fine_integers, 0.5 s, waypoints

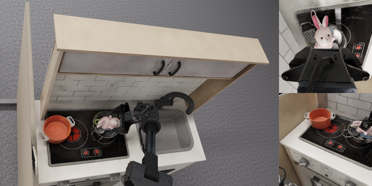R 311 -109 79, 21 31 -92, -96 22 -15, 56. Camera 14 249 889, 39 -47 -79, -26 -88 39
31071,-10948,7930,-17501,21380,1537,5600

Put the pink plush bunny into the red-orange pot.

31887,-11865,4794,-17492,21334,1381,5600
